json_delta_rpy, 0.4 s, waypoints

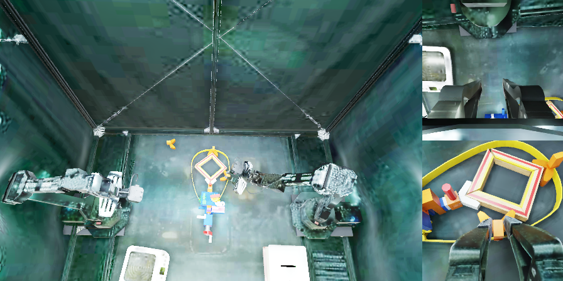R 171 -83 59, 32 73 -61, 92 -40 1, 11. L 3 336 277, 1 -9 -100, 100 -8 2, 26. Camera -226 20 1231, 44 -2 -90, 1 -100 2

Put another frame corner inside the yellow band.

{"right": {"position": {"x": 1.9, "y": -0.6, "z": -10.9}, "rotation": {"roll": 0.1, "pitch": 0.4, "yaw": -0.7}, "grip": 0.00}, "left": {"position": {"x": 0.2, "y": 0.1, "z": 0.1}}}
